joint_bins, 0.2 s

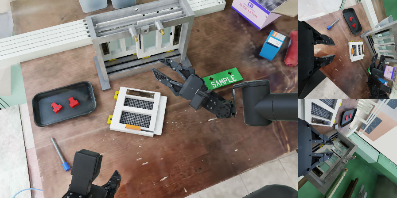R joints -60 -55 103 -90 -23 -22 -38, 564 -134 147, 84 54 1, 41 -66 64, 32. L joints -93 77 -114 -153 107 30 50, 293 120 134, 47 -33 -82, -57 -82 0, 43. Camera 155 50 783, 42 -15 -89, -34 -94 0

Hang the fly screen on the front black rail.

121 128 131 139 149 121 139 75 128 128 128 128 128 128 128 105
